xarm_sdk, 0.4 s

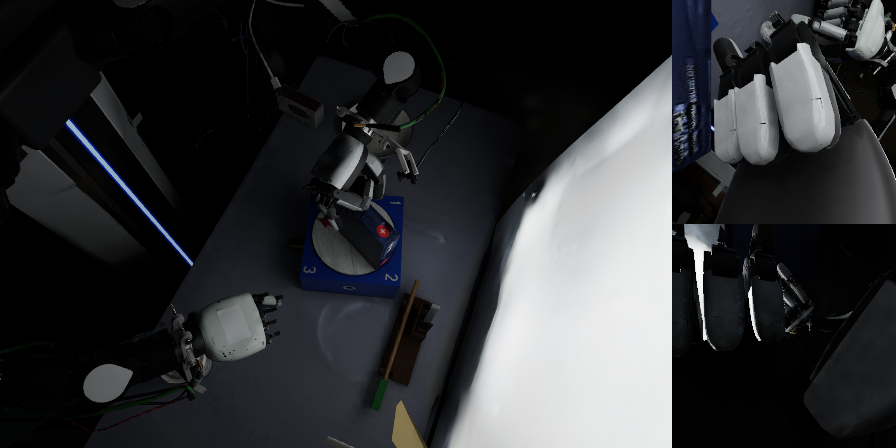R 338 -140 189, -41 62 -67, -79 -61 -8, 94, tips 39 132 73, 43 8 80, 26 77 10, 41 75 -2, 54 74 -18. L 440 114 225, 0 -1 -100, -42 -91 1, 73, tips 36 -118 78, 37 -20 82, 23 -72 14, 36 -75 1, 53 -72 -12. Camera 560 -223 948, -18 37 -91, 90 44 0
right.set_servo_cartesian([338.3, -140.0, 189.2, -172.9, 47.3, -46.8])
right.set_gripper_position(850)
right.move_thumb(38.6, 131.6, 72.6)
right.move_index(42.7, 8.5, 80.5)
right.move_middle(25.6, 77.5, 10.5)
right.move_ring(41.0, 74.8, -2.4)
right.move_little(54.0, 73.5, -18.2)
left.set_servo_cartesian([439.8, 113.6, 224.9, 179.7, -0.1, -24.6])
left.set_gripper_position(657)
left.move_thumb(35.7, -118.1, 78.0)
left.move_index(37.3, -19.7, 82.2)
left.move_middle(23.4, -72.4, 14.5)
left.move_ring(36.4, -74.7, 0.7)
left.move_little(52.6, -72.3, -11.8)

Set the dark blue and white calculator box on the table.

right.set_servo_cartesian([338.3, -140.0, 189.1, -172.9, 47.3, -46.8])
left.set_servo_cartesian([439.5, 112.7, 223.3, 179.8, 0.0, -24.5])
left.set_gripper_position(153)
left.move_thumb(39.0, -100.1, 75.4)
left.move_index(39.6, -38.9, 79.1)
